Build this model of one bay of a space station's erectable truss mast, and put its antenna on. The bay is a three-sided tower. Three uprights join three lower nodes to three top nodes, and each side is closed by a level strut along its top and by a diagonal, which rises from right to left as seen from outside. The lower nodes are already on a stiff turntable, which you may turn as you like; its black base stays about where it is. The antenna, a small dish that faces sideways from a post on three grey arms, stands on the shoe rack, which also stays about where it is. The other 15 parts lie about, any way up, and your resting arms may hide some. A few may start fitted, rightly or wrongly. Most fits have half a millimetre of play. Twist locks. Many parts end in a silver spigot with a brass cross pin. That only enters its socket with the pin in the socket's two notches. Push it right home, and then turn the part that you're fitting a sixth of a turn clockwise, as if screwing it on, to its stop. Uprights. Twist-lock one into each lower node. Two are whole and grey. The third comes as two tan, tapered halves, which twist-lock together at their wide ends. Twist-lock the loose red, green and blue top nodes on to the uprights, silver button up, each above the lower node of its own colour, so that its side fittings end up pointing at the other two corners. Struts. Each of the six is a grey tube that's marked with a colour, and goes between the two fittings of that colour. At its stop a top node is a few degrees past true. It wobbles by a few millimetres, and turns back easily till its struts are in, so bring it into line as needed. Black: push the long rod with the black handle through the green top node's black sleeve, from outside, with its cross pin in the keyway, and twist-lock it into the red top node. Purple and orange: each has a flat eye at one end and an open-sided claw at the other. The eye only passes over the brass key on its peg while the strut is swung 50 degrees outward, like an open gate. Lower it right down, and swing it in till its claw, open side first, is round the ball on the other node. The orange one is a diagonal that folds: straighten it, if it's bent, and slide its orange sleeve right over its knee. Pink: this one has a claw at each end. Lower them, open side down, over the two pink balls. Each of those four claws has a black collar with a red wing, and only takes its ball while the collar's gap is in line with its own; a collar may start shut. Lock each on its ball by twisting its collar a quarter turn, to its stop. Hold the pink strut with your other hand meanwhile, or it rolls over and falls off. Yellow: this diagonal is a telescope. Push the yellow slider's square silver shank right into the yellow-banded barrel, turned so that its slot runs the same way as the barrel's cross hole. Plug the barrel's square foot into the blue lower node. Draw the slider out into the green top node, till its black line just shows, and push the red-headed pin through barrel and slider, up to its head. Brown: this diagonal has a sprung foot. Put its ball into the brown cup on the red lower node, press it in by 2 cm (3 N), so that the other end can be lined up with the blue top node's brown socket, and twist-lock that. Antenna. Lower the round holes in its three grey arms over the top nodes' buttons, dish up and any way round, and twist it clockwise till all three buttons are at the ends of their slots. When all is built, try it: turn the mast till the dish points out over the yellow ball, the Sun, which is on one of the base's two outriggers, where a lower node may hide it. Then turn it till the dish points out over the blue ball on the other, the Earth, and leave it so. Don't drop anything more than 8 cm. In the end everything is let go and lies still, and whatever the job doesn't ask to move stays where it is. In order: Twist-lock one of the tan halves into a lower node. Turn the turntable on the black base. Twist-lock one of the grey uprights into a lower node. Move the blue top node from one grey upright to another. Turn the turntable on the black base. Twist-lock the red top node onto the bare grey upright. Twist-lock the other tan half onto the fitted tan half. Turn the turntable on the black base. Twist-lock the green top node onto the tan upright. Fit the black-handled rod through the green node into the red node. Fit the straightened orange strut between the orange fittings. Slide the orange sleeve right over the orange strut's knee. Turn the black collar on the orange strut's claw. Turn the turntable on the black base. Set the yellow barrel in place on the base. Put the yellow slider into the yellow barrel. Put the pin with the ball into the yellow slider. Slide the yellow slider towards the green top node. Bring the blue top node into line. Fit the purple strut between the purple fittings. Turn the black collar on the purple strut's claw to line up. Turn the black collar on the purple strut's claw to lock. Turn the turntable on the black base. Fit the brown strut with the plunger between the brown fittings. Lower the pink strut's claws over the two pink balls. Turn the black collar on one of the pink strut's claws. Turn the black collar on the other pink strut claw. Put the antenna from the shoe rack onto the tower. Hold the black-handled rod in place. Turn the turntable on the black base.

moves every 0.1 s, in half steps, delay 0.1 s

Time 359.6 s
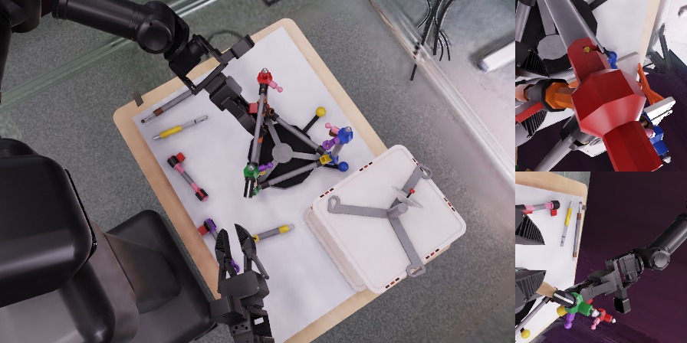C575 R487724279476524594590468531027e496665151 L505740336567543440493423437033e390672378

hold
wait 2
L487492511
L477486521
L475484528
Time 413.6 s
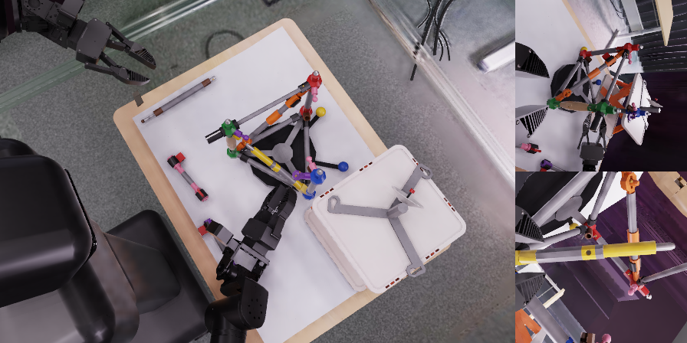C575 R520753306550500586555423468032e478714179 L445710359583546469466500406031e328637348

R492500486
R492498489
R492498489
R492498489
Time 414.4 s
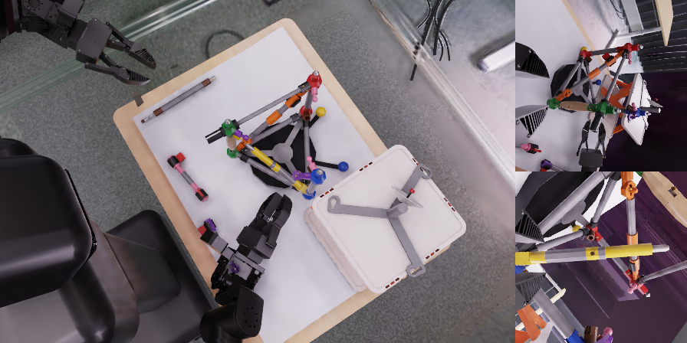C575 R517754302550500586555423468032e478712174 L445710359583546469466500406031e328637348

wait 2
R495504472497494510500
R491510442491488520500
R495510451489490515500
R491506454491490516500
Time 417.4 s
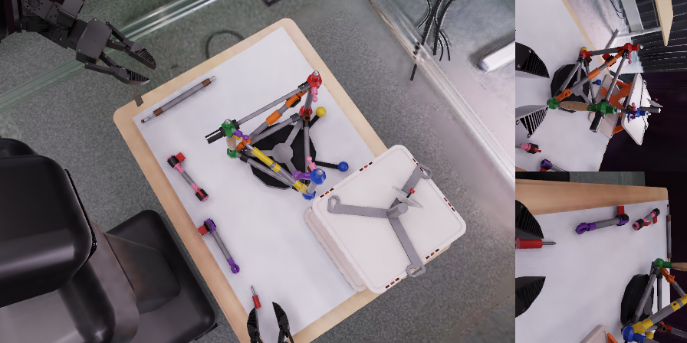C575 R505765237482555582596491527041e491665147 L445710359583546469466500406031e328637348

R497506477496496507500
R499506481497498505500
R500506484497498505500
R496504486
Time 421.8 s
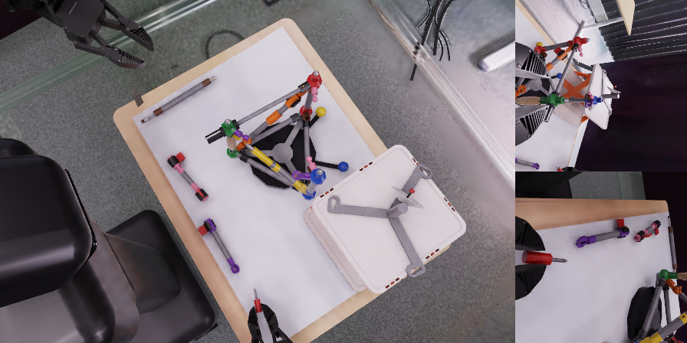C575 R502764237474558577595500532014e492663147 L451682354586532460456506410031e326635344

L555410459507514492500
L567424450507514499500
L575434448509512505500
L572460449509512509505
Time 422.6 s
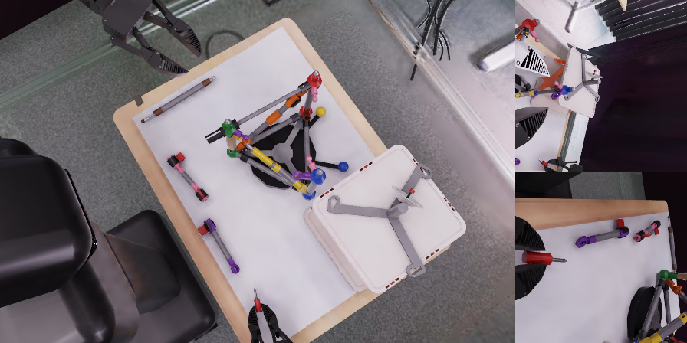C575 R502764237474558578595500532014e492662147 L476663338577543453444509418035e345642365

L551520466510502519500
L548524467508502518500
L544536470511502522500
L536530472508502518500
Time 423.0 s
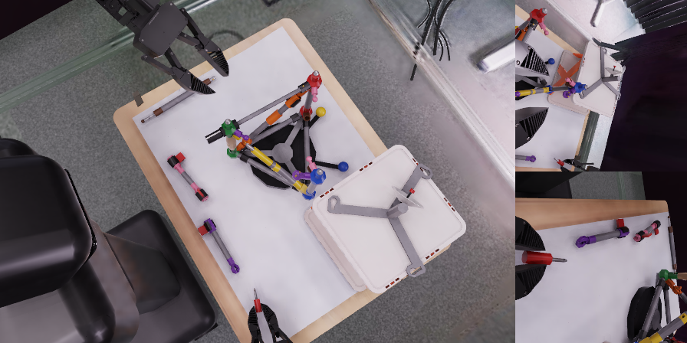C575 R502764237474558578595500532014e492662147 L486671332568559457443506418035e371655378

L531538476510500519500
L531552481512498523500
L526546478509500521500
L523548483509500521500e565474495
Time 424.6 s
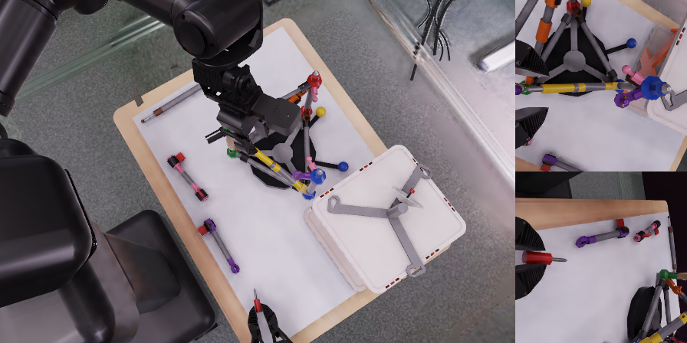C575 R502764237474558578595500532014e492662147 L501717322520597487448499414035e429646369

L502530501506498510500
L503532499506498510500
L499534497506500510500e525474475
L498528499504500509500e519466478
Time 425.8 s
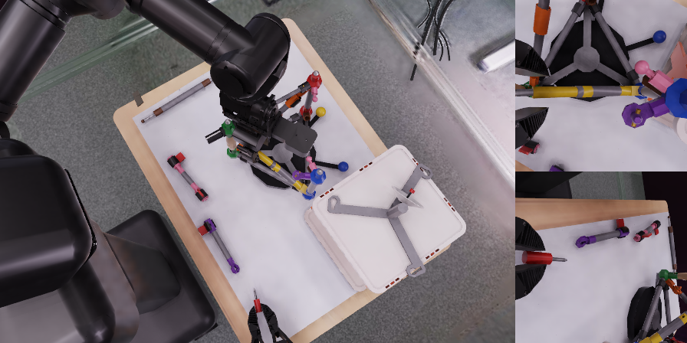C575 R502764237474558578595500532014e492662147 L502730323506600496451499413035e440637358

Le502492497
Le502492497
hold
hold
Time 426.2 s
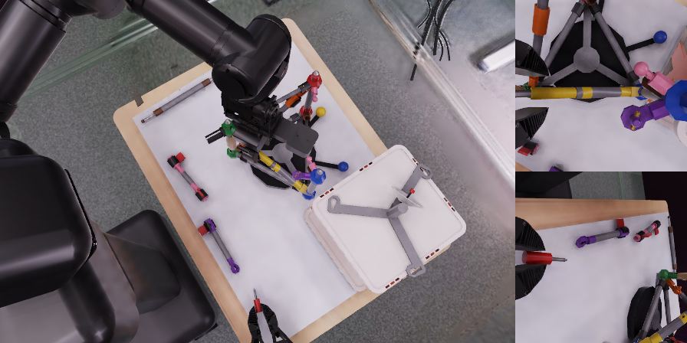C575 R502764237474558578595500532014e492662147 L502731323506600496451499413035e441637358

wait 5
L498522499
L499538497501498498500
L497540498
L497532498500500500495
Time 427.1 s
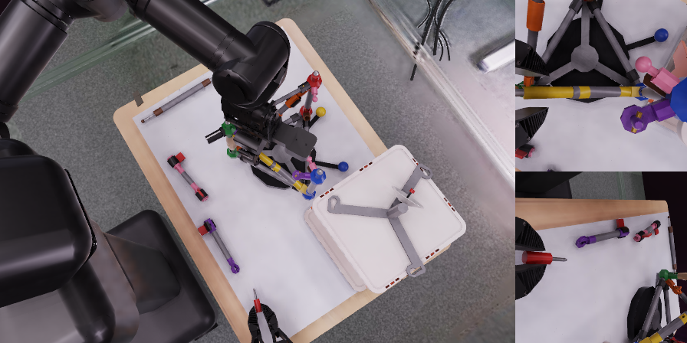C575 R502764237474558578595500532014e492662147 L502735322506600496451500413035e441639358

L500528500500500500495
L500526500500500500495
L500514500500500500495
L500506500500500500495
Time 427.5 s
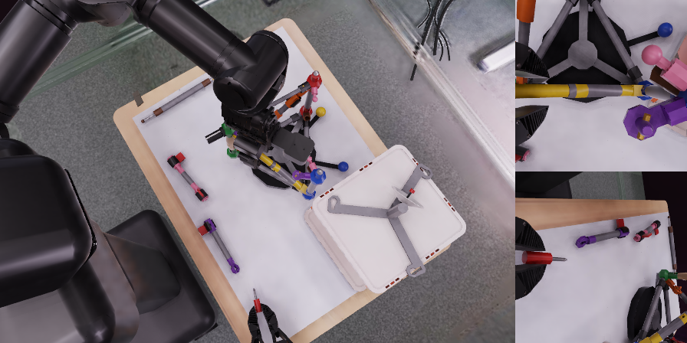C575 R502764237474558578595500532014e492662147 L502740322506600496451500413030e442642358

L502502501500500500495
L502502501500500500495
L501500503500498500495
L501500503500498500495
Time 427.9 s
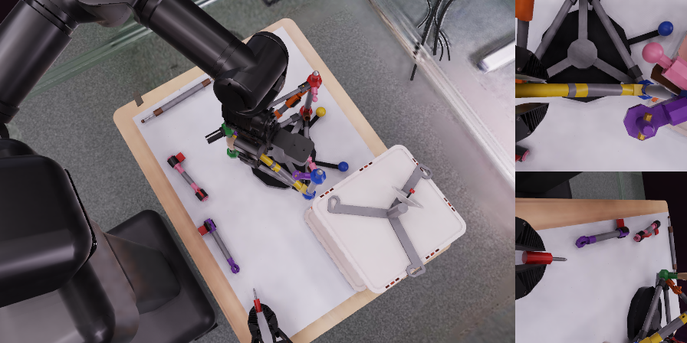C575 R502764237474558578595500532014e492662147 L502741322506600496451500413024e442642358

L501500503500500500495
L502500501500500500495
L500500500500500500495
L500500500500500500495
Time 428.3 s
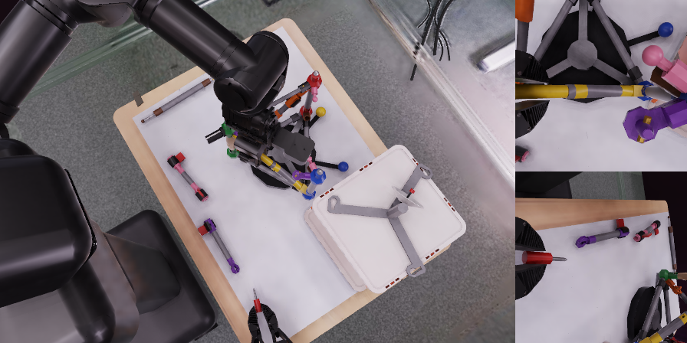C575 R502764237474558578595500532014e492662147 L502741322506600496451500413019e442642358

L500500500500500500495
L500500500500500500495
L500500500500500500495
L500500500500500500495
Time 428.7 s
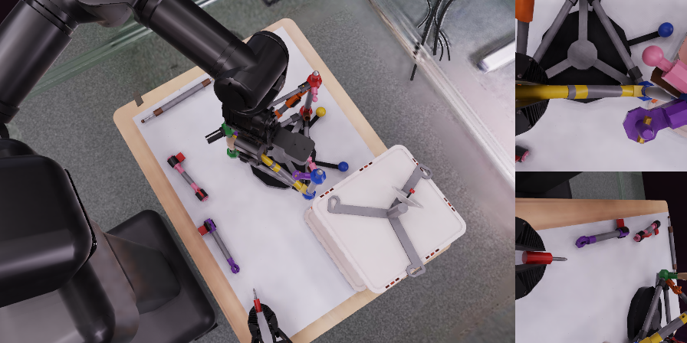C575 R502764237474558578595500532014e492662147 L502741322506600496451500413015e442642358

L498500499500500500495
L496494503501500503508
L494486503503500504500
L493482505503500506500
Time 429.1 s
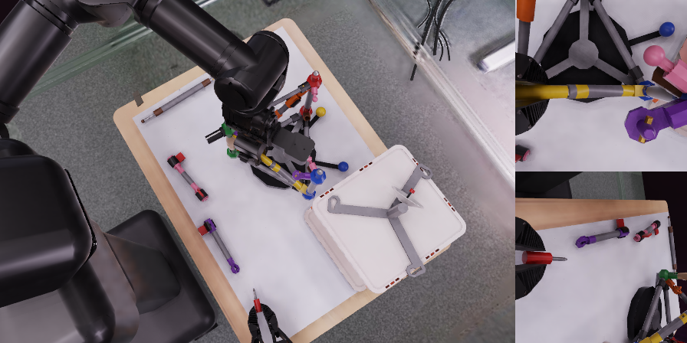C575 R502764237474558578595500532014e492662147 L501740322505600497451500413015e442642358

L494482506503502506500
L497488505
L499496502e500486496
Le500488496
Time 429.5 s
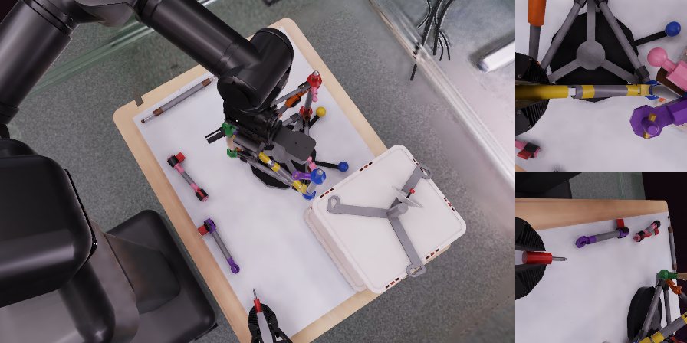C575 R502764237474558578595500532014e492662147 L500738323502600498451499413015e443640356

hold
hold
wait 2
L497494501
L496490503501500503500
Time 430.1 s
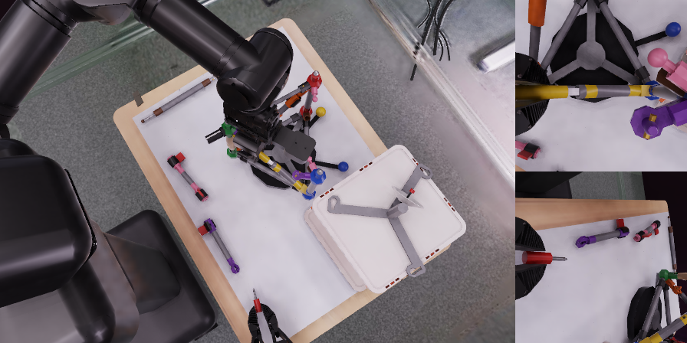C575 R502764237474558578595500532014e492662147 L500738323502600498451499413015e443638356

L494490506
L498494503
L495494504502500501500e500484496
L493492505e498480495
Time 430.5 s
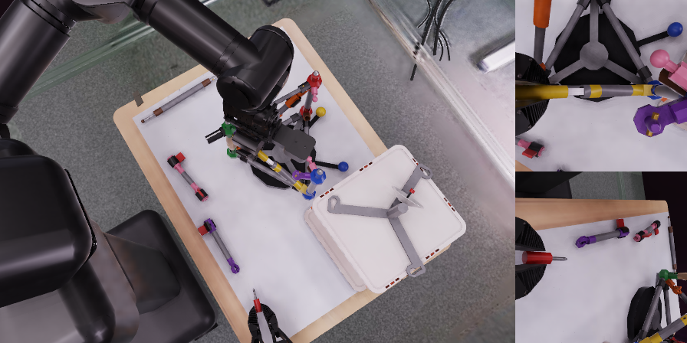C575 R502764237474558578595500532014e492662147 L499736323500600499451499413015e443637356

L492490507
L495496504
hold
hold
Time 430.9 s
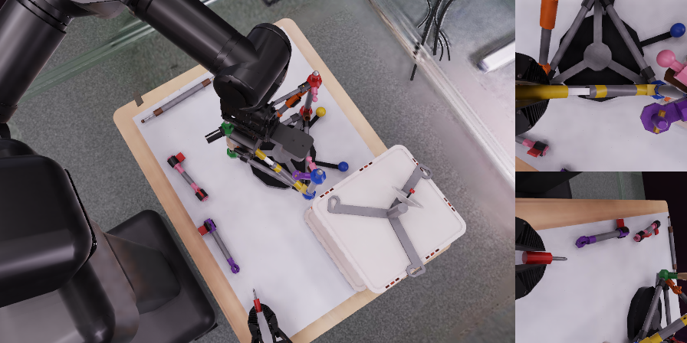C575 R502764237474558578595500532014e492662147 L498735324500600499450500413015e442635355

hold
L497498505
L493494508
L491492509
L492492507
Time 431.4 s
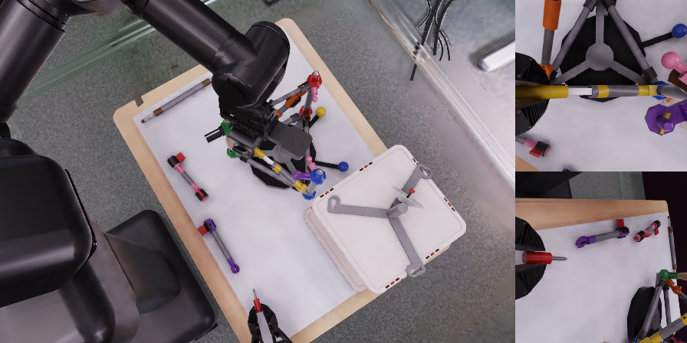C575 R502764237474558578595500532014e492662147 L497734325500600499450499413015e442634356

L492492507
L492492507
L495496504
Le495490502
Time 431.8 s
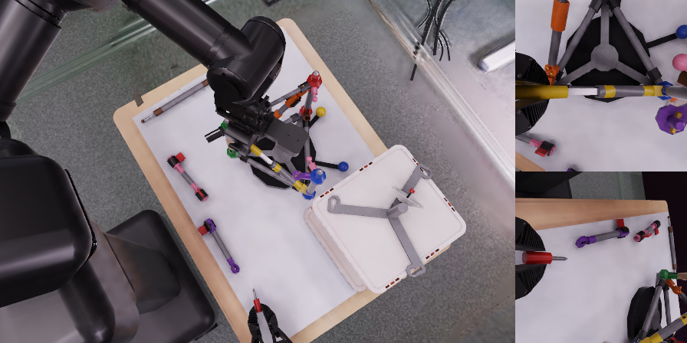C575 R502764237474558578595500532013e492662147 L495733326500600499451500413015e440633357

Le496490500
hold
hold
hold
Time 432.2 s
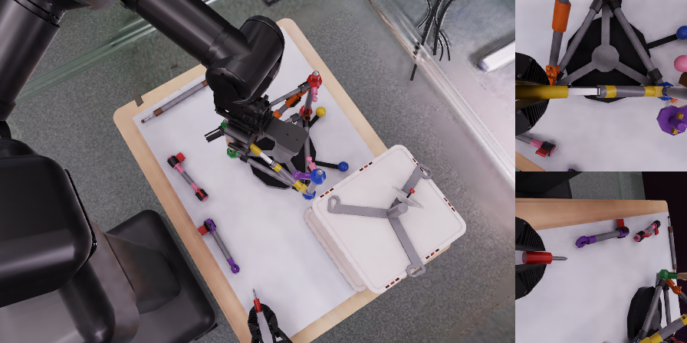C575 R502764237474558578595500532013e492662147 L495733326500600499451500413015e440632357

hold
R501492530501508498490
R502484558500516496490
R500474573502518497490
R501480548501512498490
R501480548502512497490
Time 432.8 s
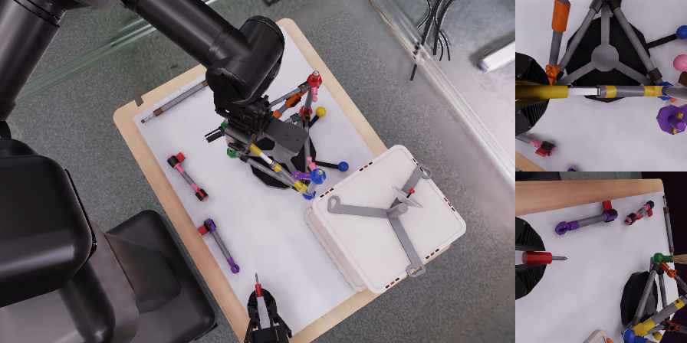C575 R502762246484558580598498521013e492662147 L495733326500600499451500413015e440632357

R504480562500518496490
R501472576502520497490
R500478550502512497490
R500478550502510497490
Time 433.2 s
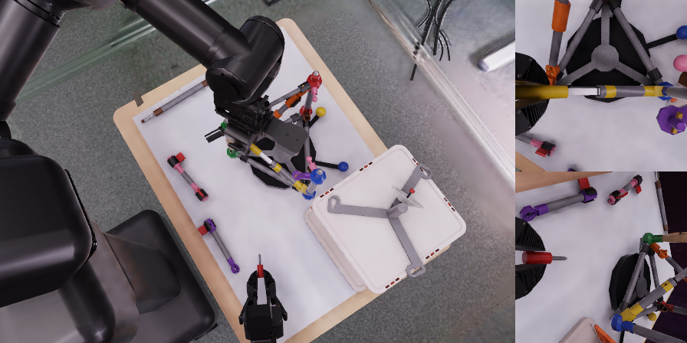C575 R503759257495559581600496509013e492664148 L495733326500600499451500413015e440632357

R504480562500518496490
R500470578505518496490
R500478550504510497490
R502480549502512497490
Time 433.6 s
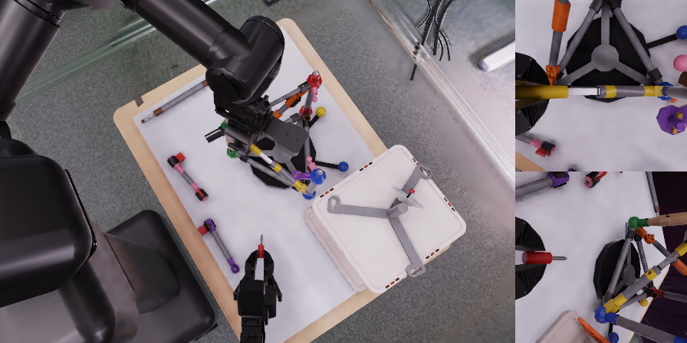C575 R503755269506559581600493498013e492670150 L495733326500600499451500413015e440632357

R505480560500518496490
R498468577503518495490
R502478549502512497490
R501476551504512497490
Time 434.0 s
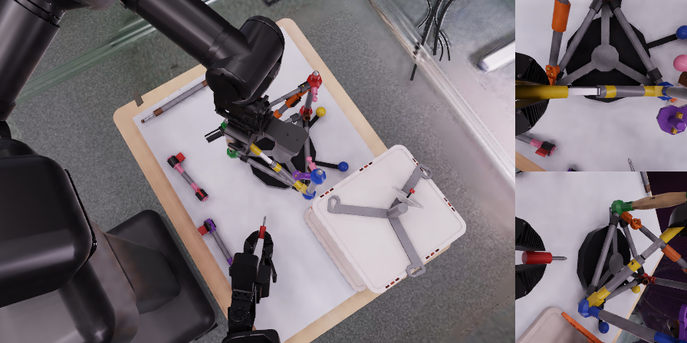C575 R503752280517559579599491486013e492680154 L495733326500600499451500413015e440632357

R507480561500518496490
R501470572502518497490e486586554
R502476549502512497490e487562541
R503482540504510497490
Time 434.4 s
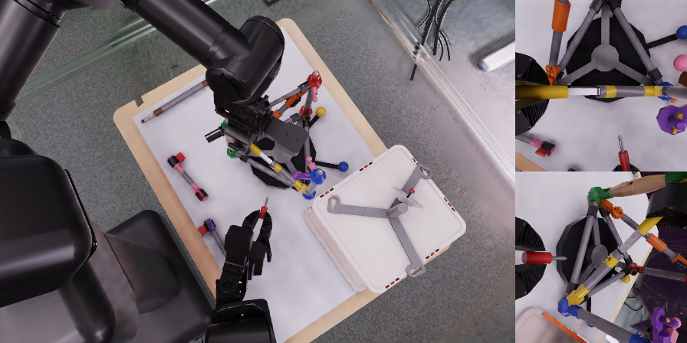C575 R504749291527558577596488475013e491693162 L495733326500600499451500413015e440632357

R503488536501510498490
R504488534501510498490
R505490528501508498490
R503494523501506498490
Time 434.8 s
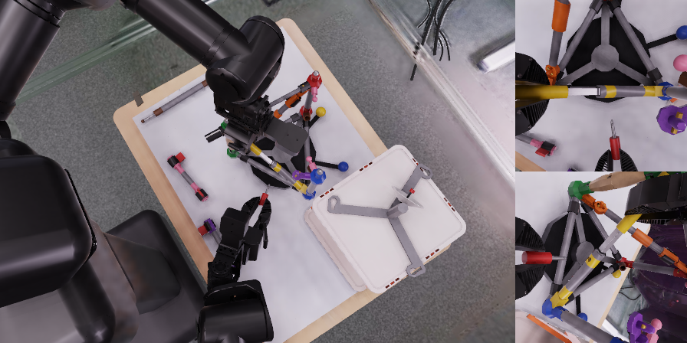C575 R504746298533557575594487468013e489701169 L495733326500600499451500413015e440632357

R504494518499506497490
R501498514
R501496514500502500490
R503498511500504500490
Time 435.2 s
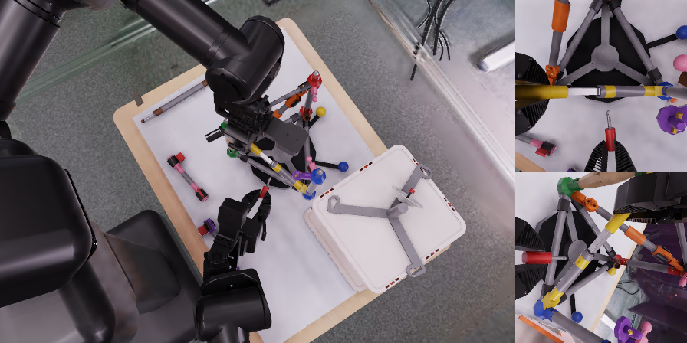C575 R504745301536557574593486465013e488705174 L495733326500600499451500413015e440632357

R502498513
R502498513500504500490
R503498506
hold
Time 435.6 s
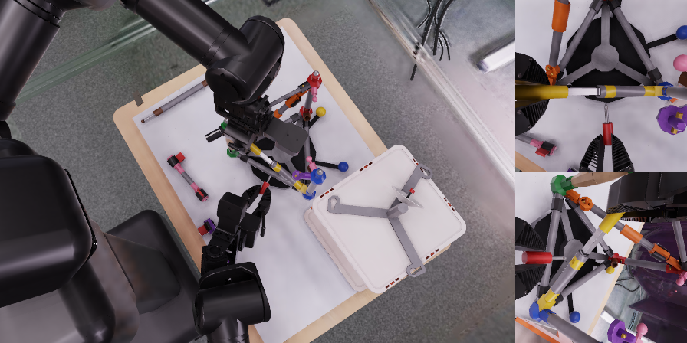C575 R504744303538557573592487462013e488707177 L495733326500600499451500413015e440632357

hold
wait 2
R503500502503504490490
R505502503507506483490
R493510505506506485490
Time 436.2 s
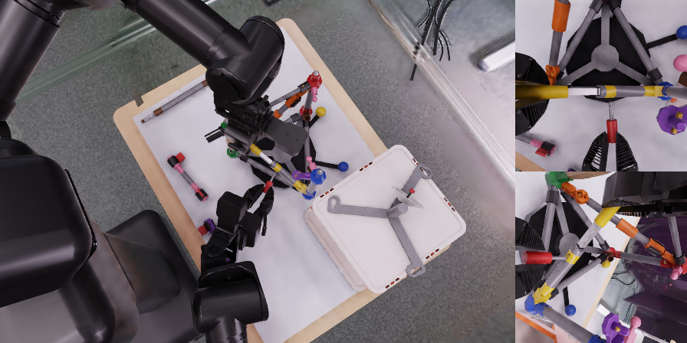C575 R506743304543553573590482460013e487708177 L495733326500600499451500413015e440632357

R495510502506506485490
R492506502504502493490
R492508498
hold
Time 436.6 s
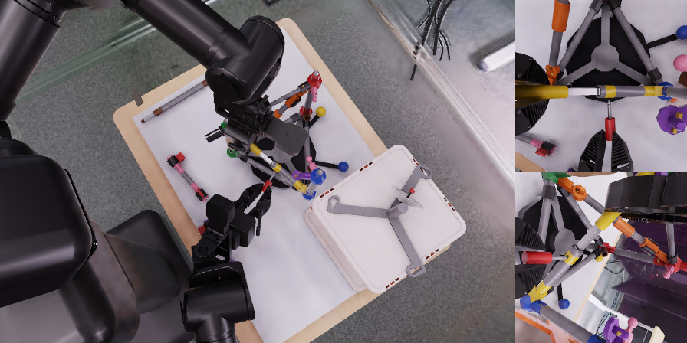C575 R506744304549546573587477456013e485709177 L495733326500600499451500413015e440632357

hold
R496502503501502507490
R494502503502504513490
R500500504502504508490
R502500501
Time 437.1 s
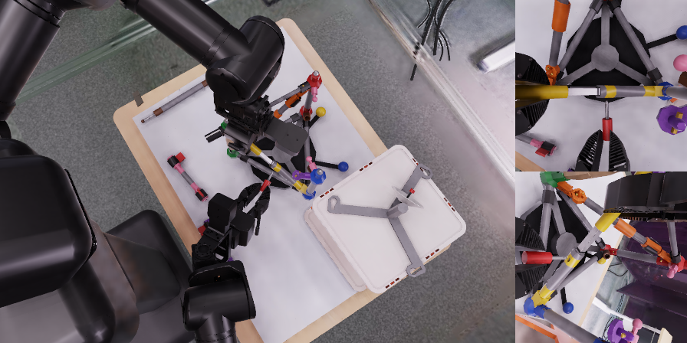C575 R505745305548549573587481455013e484710177 L495733326500600499451500413015e440632357

hold
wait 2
R502498501497500501490
R505498503
R507492508
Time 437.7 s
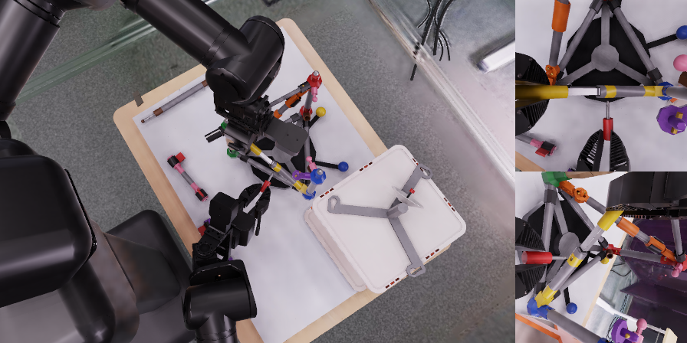C575 R505745305548550572587482455013e484711178 L495733326500600499451500413015e440632357

R503498506
R503502506
R502502508
R504502509
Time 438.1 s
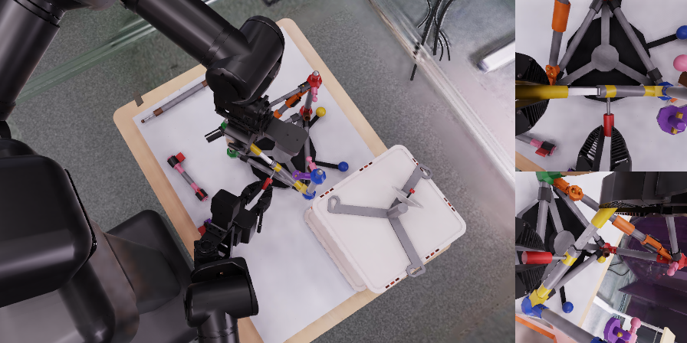C575 R506745306548550572587482455013e484711179 L495733326500600499451500413015e440632357

R505500512
R506500510
R506500510
R506502510
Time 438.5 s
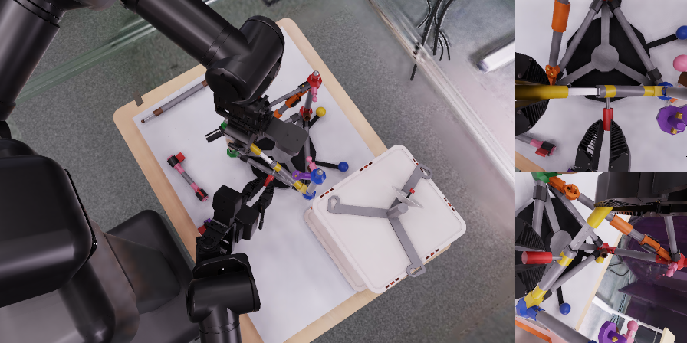C575 R507745308548550572587482455013e485712181 L495733326500600499451500413015e440632357

R504502509
R504502509
R506502510
R500500500
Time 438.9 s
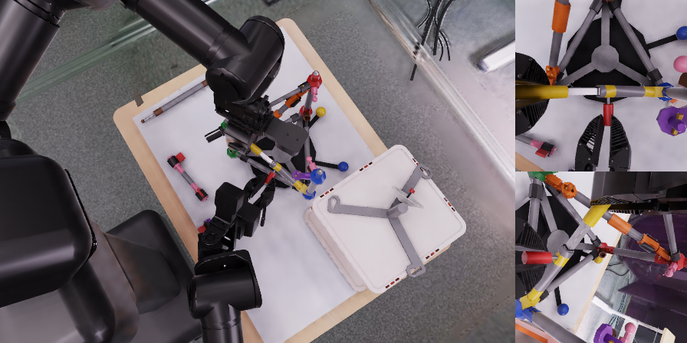C575 R508745309548550572587482455013e485712183 L496733327501600500451500413015e440632357

R500500500 L497498496
R498500499 L497498496
hold
hold
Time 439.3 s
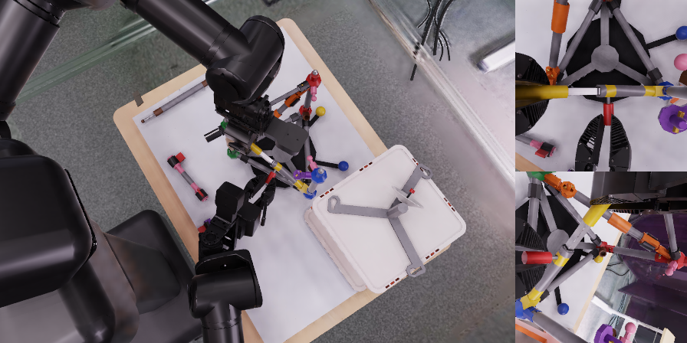C575 R508745309548550572587482455013e485712183 L496733326500600500451500413015e440632357

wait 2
R503500504
R503500506
R505500507
R500500500
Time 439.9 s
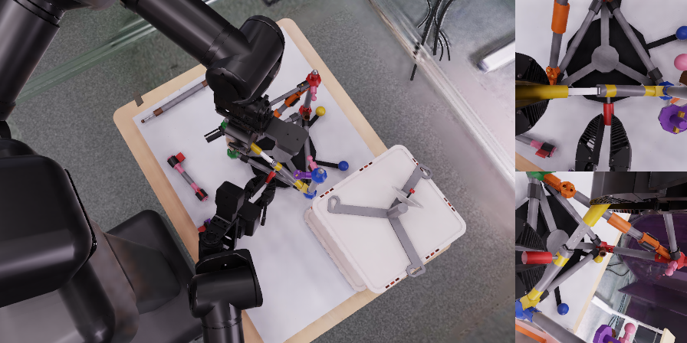C575 R508745310548550572587482455013e485712183 L496733327500600500451500413015e440632357

R500500500
hold
hold
hold
hold
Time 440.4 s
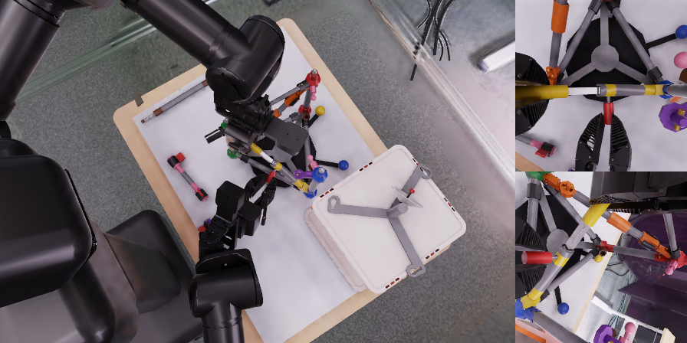C575 R508745310548550572587482455013e485712183 L496733326500600500451500413015e440632357

R503500504
R503500506
R504502509
R500500500
R500500500
hold
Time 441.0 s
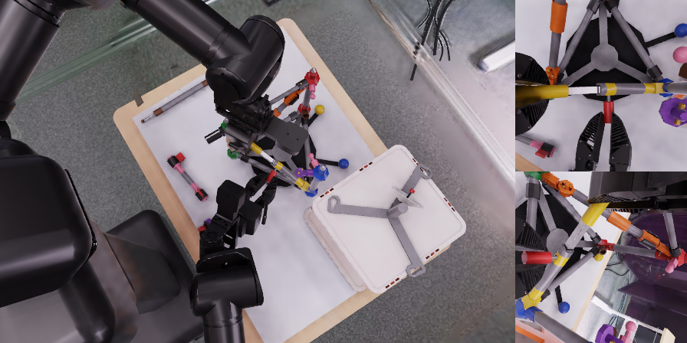C575 R509745310548550572587481455013e485712184 L496733326500600500451500413015e440632357

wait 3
R502500505
R502502508
R504502509
R500500500
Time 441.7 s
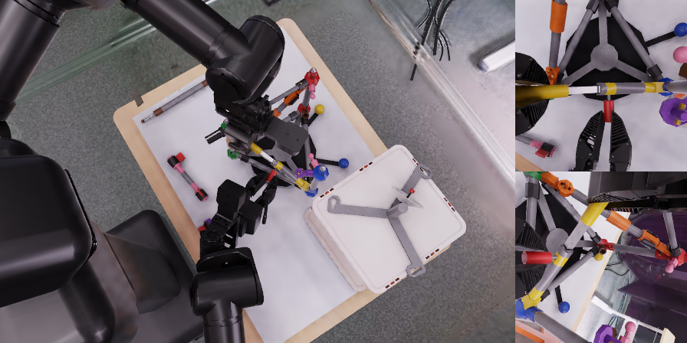C575 R509745311548550572587482455013e485712184 L496733327501600500451500413015e440632357

R500500500
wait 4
R502500505
R502502508
R503502511
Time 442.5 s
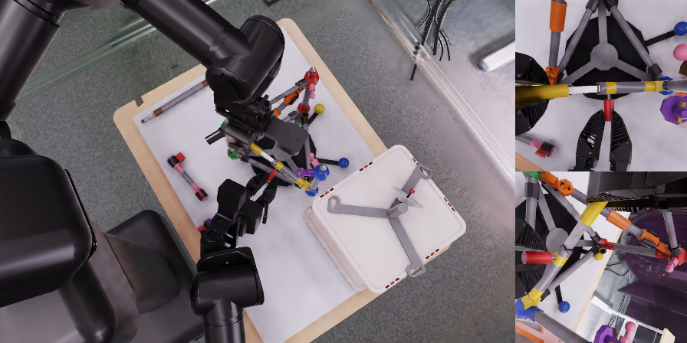C575 R509745311548550572587481455013e485712184 L496733327501600500451500413016e440632357

R500500500
R500500500
hold
hold
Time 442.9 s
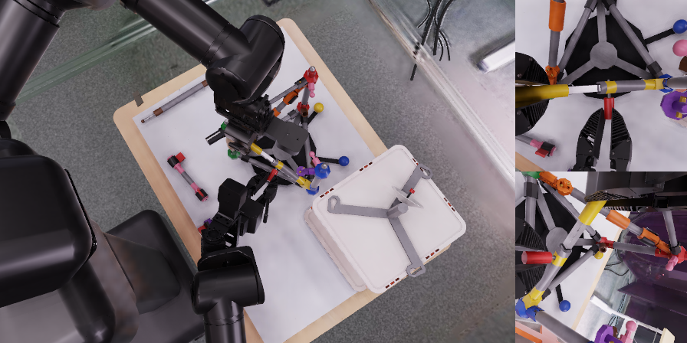C575 R509745311548550572587481455013e486712184 L496733326500600500451500413016e440632357

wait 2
R500502504
R501502507
R502502508
R500500500 L498500499498500499508
